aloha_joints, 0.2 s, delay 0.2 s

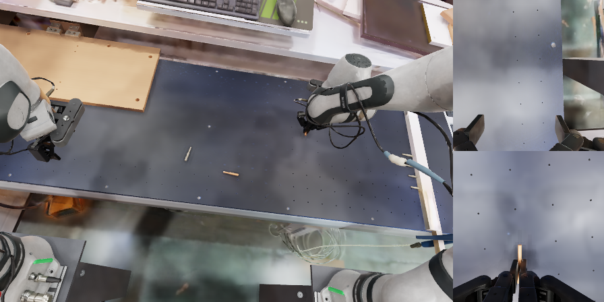R joints 5 29 5 -124 -5 152 20, 550 -351 29, -1 0 -100, -12 -99 0, 7. L joints 17 -23 -28 -170 -20 149 102, 314 419 130, 0 -1 -100, -100 9 0, 89. Camera 0 1 838, 46 -6 -89, 9 -99 11
[0.290, -0.398, -0.482, -2.975, -0.351, 2.595, 1.788, 1.00, 0.092, 0.507, 0.082, -2.162, -0.080, 2.659, 0.346, 0.08]

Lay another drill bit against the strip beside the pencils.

[0.290, -0.398, -0.482, -2.975, -0.351, 2.595, 1.788, 1.00, -0.090, 0.427, 0.118, -2.209, -0.100, 2.627, -0.118, 0.00]
